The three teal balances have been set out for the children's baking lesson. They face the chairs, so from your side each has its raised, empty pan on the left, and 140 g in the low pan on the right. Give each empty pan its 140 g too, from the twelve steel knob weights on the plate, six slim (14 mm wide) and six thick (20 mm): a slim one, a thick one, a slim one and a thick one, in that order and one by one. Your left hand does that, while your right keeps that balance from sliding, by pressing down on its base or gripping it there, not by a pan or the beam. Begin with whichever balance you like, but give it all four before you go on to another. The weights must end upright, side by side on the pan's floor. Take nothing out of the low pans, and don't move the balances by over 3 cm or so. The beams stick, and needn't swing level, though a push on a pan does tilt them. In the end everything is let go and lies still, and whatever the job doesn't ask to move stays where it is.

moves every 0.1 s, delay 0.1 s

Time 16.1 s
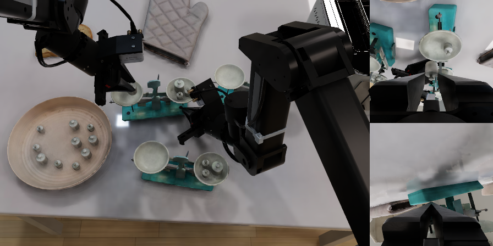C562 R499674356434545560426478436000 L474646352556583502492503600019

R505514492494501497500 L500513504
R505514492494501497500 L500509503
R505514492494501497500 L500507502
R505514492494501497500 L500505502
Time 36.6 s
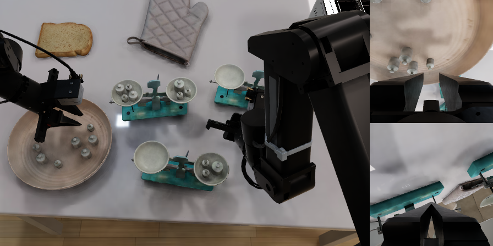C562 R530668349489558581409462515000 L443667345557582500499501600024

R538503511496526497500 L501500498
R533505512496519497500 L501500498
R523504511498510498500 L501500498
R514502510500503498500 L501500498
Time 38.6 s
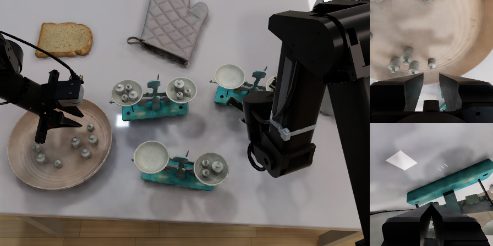C562 R546670356518562576416469545000 L443668344558582499499502600024

R504504502 L506511502
R504504503499498499500 L507511502
R503505503 L506511502
R502505503500498499500 L505509502
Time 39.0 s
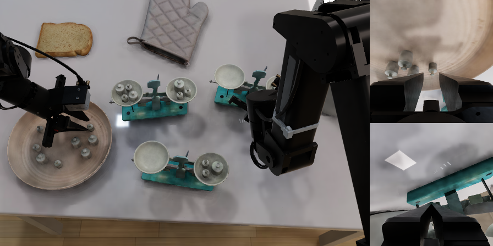C562 R547671357517562576416469544000 L446672344558582498500502600024

R502505502 L504507502
R502504503500498499500 L503504502
R502503503 L501502502
R501508500498499499500 L501502502
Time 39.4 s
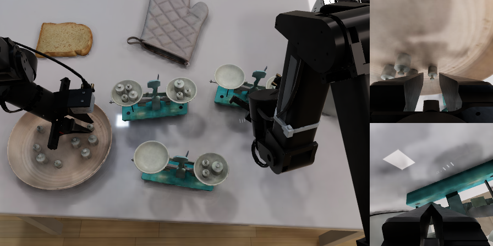C562 R548672359516562577414470542000 L447674344558582499500502600024

R500513498497499499500 L501502502
R500515492495499499500 L500500502500500500485
R501513488494499500500 L500499502500500500485
R501513488494499500500 L500499502501500500492
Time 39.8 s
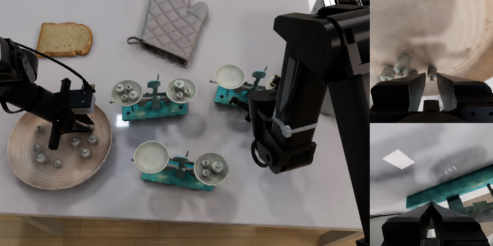C562 R548674359516562577414471542000 L447675344558582499500502600016

R501512489494499500500 L500499502501500501495
R501512489494499499500 L500499502501500501495
R501512489494499499500 L499499502500500501495
R501512489494499499500 L499499502500500501504
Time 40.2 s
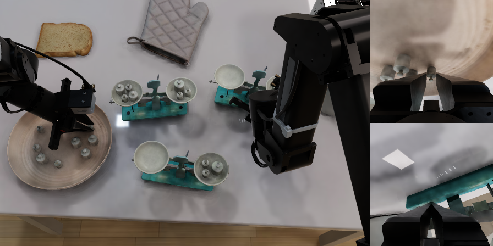C562 R548674359516562577414470542000 L447675344558582499500502600014

R501512489494499500500
R501511489494499499500
R501511490494499499500
R501512489494499499500 L499492500
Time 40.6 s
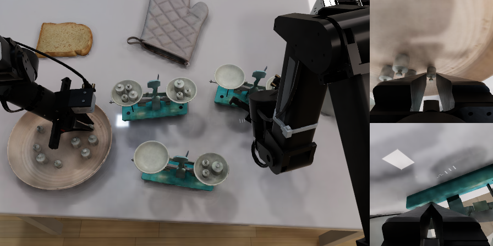C562 R548674359516562577414470542000 L447675344557582499500502600014

R501512489494499499500 L500484500
R501511490494499499500 L505471500
R501511490494499499500 L511463499498500500500
R501511489494499499500 L525456498495501502500
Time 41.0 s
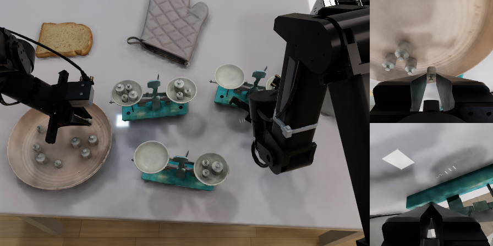C562 R548674359516562577414470542000 L448667345557582499500501600014

R501511490494499499500 L536454496492502503500
R501511490494499499500 L546457497492502504500
R501512489494499499500 L550462499492501505500
R501512489494499499500 L554470502494499504500
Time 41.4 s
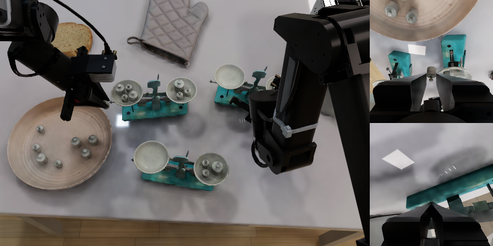C562 R548674359516562577414470542000 L463649346553584491504508600014

R501511490494499499500 L556475506496498503500
R501511490494499499500 L558481512498498502500
R501512489494499499500 L559485516500497501500
R501512489494499499500 L559493519501497499500
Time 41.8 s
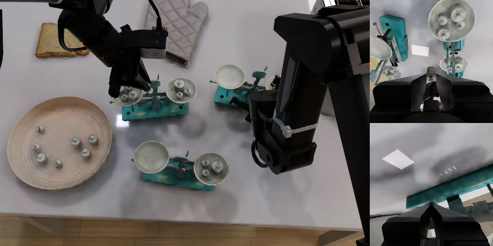C562 R548674359516562577414470542000 L486639350551586489504511599014

R501511490494499499500 L558498522502497498500
R501511490494499499500 L557502527504496497500
R501512489494499499500 L557504530505496496500
R501512489494499499500 L553509529505497496500
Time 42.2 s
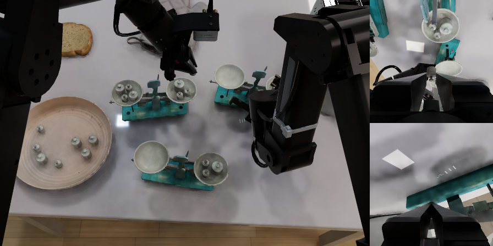C562 R548674359516562577414470542000 L508638359553584493502507600014

R501511490494499499500 L549512527504498497500
R501511490494499499500 L538519520502498498500
R501512489494499499500 L528524514
R501512489494499499500 L514526508
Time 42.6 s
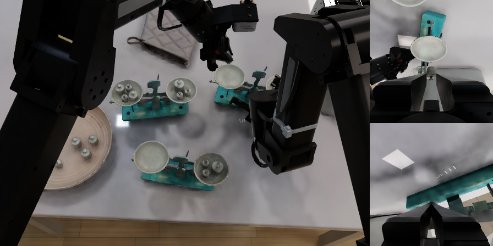C562 R548674359516562577414470542000 L526642368556583498501502600014

R501511490494499499500 L505526504
R501511489494499499500 L502520504
R501512489494499499500 L502516505
R501512489494499499500 L502512505
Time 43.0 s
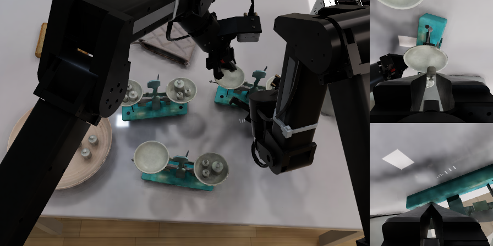C562 R548674359516562577414470542000 L528650369556583497500504600014

R501511490494499499500 L502511504
R501511490494499499500 L501510503
R501512489494499499500 L501509503
R501512489494499499500 L501508502
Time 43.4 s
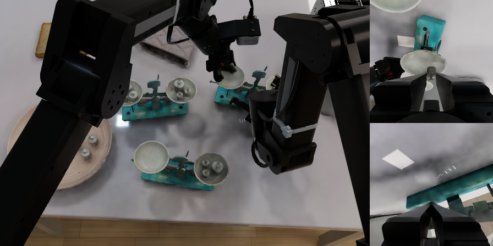C562 R548674359516562577414470542000 L528653370556583498500503600014

R501511489494499499500 L501507502
R501511490494499499500 L501505502
R501511490494499499500 L501505502
R501512489494499499500 L501504502
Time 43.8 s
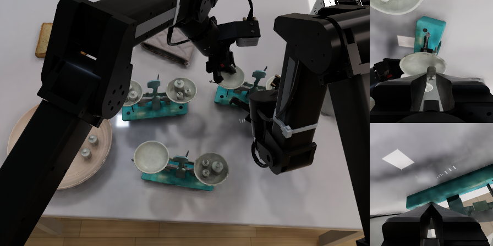C562 R548674359516562577414470542000 L528653369556583497499503600014

R501512489494499499500 L501504502
R501511490494499499500 L501503502
R501511490494499499500 L500502501
R501512489494499499500
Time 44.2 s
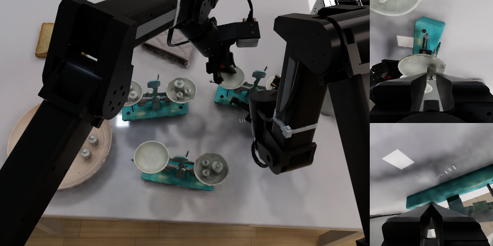C562 R548674359516562577414470542000 L529654370556583498499503600014

R501512489494499499500
R501511490494499499500
R501511490494499499500
R501511489494499499500 L500501500501500500514
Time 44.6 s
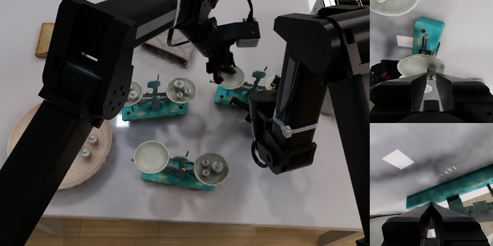C562 R548674359516561577414470542000 L529654370556583498499503600014

R501512489494499499500 L500502500
R501512489494499499500 L500498500
R501511490494499499500 L500494502501500499492
R501511490494499499500 L498485502501500499491
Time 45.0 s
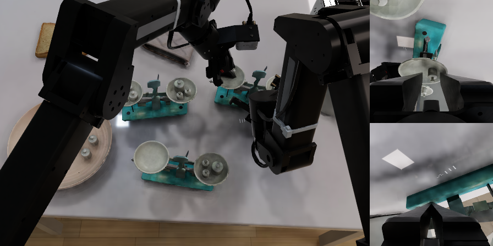C562 R548674359516561577414470542000 L528656369556583498500503600025

R501511489494499499500 L497477502500500500494
R501512489494499499500 L488465504
R501512489494499499500 L478459504
R501511490494499499500 L462458503
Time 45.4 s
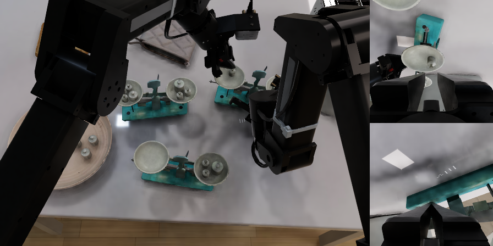C562 R548674359516561577414470542000 L526647370556583499499502600018

R501511490494499499500 L449462500
R501512489494499499500 L441472494
R501512489494499499500 L438479490
R501511489494499499500 L439489485501502498511
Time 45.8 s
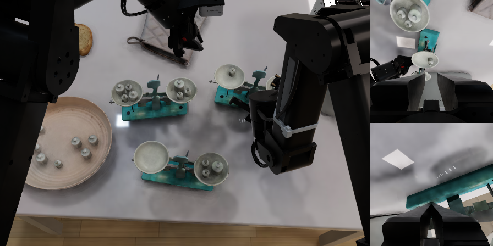C562 R548674359516561577414470542000 L506634370555583499498503600018

R501511490494499499500 L439495482501503498511
R501512489494499499500 L441502480501503498507
R501512489494499499500 L442505479502502498500
R501511490494499499500 L444511476502502498500
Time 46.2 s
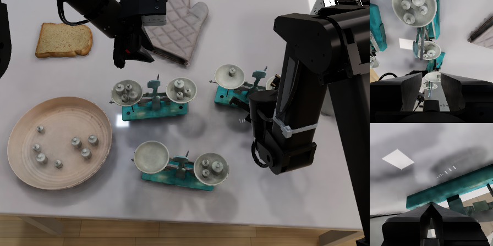C562 R548674359516561577414470542000 L482634362555583498498504600028

R501511489494499499500 L445514476502502498500
R501512489494499499500 L447518474502503498500
R501512489494499499500 L449521473502503498500
R501511489494499499500 L452525472502502498500
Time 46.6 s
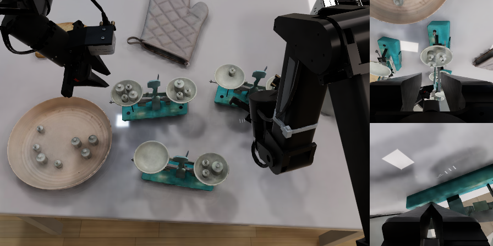C562 R548674359516561577414470542000 L460641351556583499498503600028

R501511490494499499500 L453528472502502498500
R501512489494499499500 L459532473501502498500
R501512489494499499500 L464536473501502498500
R501511490494499499500 L475534477
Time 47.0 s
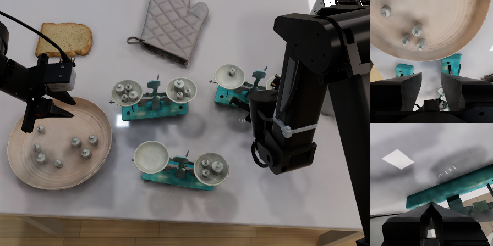C562 R548674359516561577414470542000 L440655339557582499498502600028

R501511490494499499500 L483531482
R501511489494499499500 L494523489
R501512489494499499500 L499517493
R501512490494499499500 L501508496
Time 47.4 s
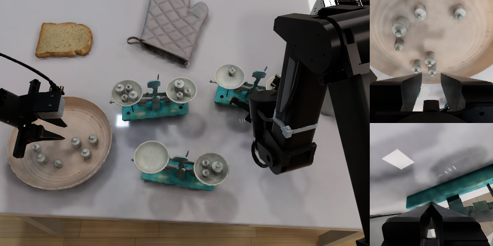C562 R548674359516561577414470542000 L436664335557582500499501600028

R501511490494499499500 L502503496
R501511489494499499500 L502500496
R501512489494499499500 L502500495
R501512489494499499500 L502500495
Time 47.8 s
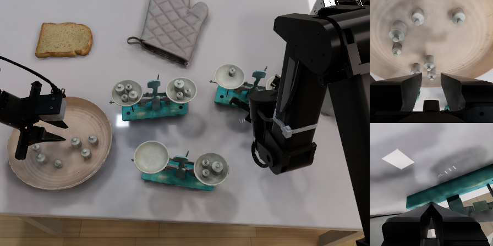C562 R548674359516561577414470542000 L436666335557582501499500600028

R501511490494499499500 L502500495
R501511490494499499500 L501500496
R501512489494499499500 L501500497
R501512489494499499500 L501499498
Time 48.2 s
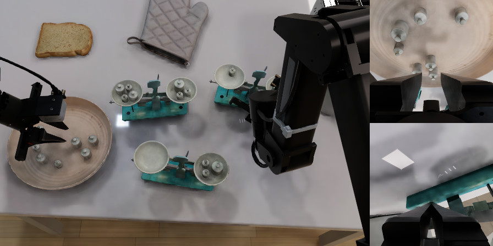C562 R548674359516561577414470542000 L436666335557582500499501600028

R501511489494499499500
R501511490494499499500
R501512489494499499500
R501511489494499499500
R501511490494499499500 L502504500
R501511489494499499500 L505508500
R501512489494499499500 L508512501
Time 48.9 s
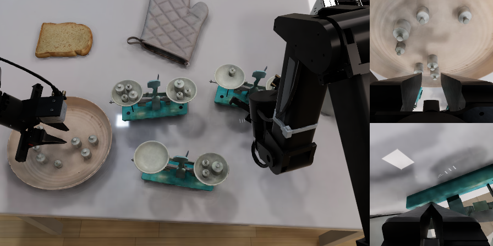C562 R548674359516561577414470541000 L437666334558582499500501600028

R501512490494499499500 L509514502
R501511490494499499500 L507513502
R501511489494499499500 L506511502
R501512489494499499500 L504507502
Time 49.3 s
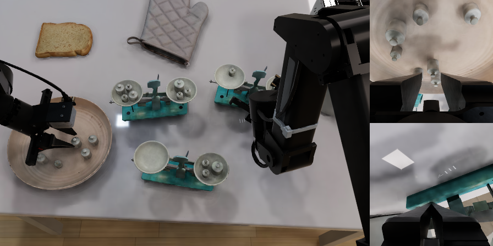C562 R548674359516561577414470541000 L440671334557582499500501600028

R501512490494499499500 L503504502
R501511490494499499500 L502503501
R501511489494499499500 L502502501
R501512489494499499500 L501501501500499500483
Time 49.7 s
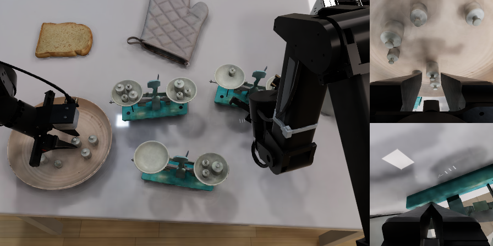C562 R548674359516561577414470541000 L441673334557582499500501600028

R501512490494499499500 L500500501500499500483
R501511490494499499500 L500500501500499500490
R501511490494499499500 L500500501500499500493
R501512489494499499500 L500500501500500500493
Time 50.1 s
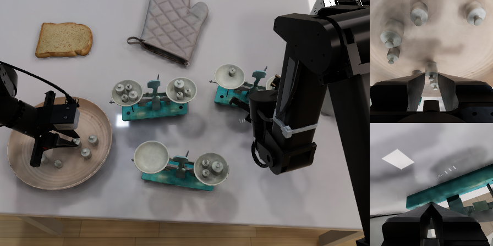C562 R548674359516561577414470541000 L441673334557582499500501600019

R501512489494499499500 L500500501500500500493
R501511490494499499500
R501511490494499499500
R501512489494499499500
R501512489494499499500
R501511490494499499500
R501511490494499499500
R501512489494499499500 L500492500
R501512489494499499500 L500483499
R501511490494499499500 L507469502
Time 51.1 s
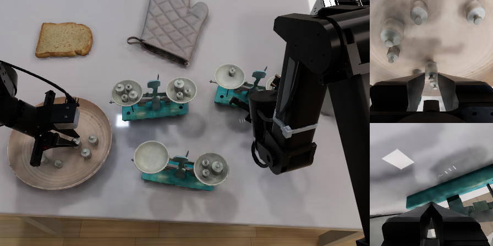C562 R548674359516561577414470541000 L441671334557582499500502600019

R501511490494499499500 L514460505
R501512489494499499500 L533457509
R501512489494499499500 L546458511499499498490
R501511490494499500500 L556463514498499498490
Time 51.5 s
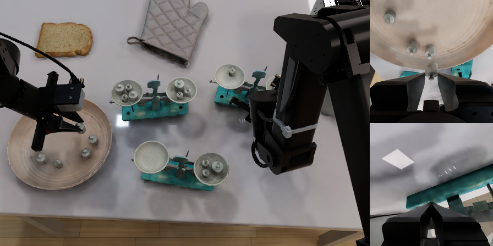C562 R548674359516561577414470541000 L449657337557582499501501600019

R501511489494499499500 L558467516498498498490
R501512489494499499500 L561471517498498498490
R501512489494500499500 L562474518498498498490
R501511490494499499500 L563477518
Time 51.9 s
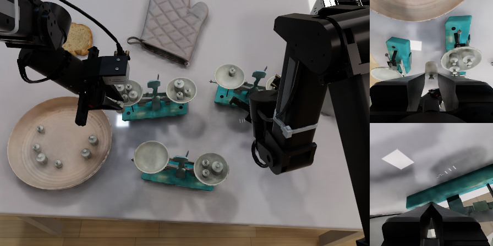C562 R548674359516561577414470541000 L472646344558582497502503600019

R501512490494499499500 L564480518499498500490
R501512489494499499500 L563486518
R501511489494499499500 L562490519
R501511490494499499500 L561493522501498502490
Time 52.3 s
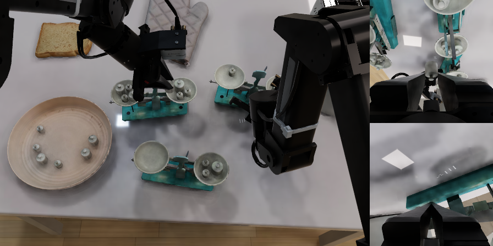C562 R548674359516561577414470541000 L497639351558581496502504600019

R501512489494499499500 L561495523502498502490
R501512489494499499500 L556500522502498502490
R501511490494499499500 L551504520
R501511489494500499500 L539512517
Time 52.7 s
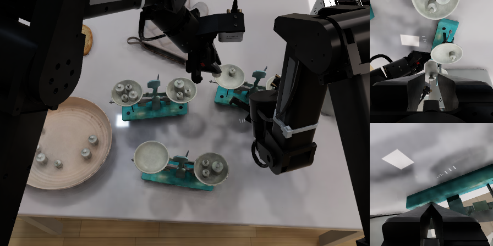C562 R548674359516561577414470541000 L520638360557582497502503600019

R501512489494499499500 L530517513
R501512489494499499500 L515521509
R501511490494499499500 L506523506
R501511490494499499500 L502518507503499499490
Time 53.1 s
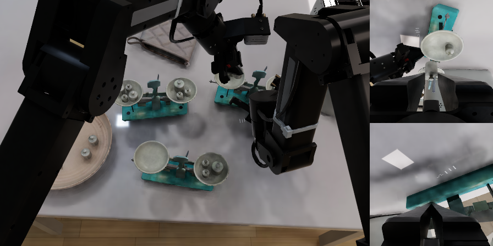C562 R548674359516561577414470541000 L530646362556583496501505600019

R501512489494499499500 L502514508504499499490
R501512489494499499500 L501510507503499499490
R501511490494499499500 L501509505
R501511490494500499500 L500507505
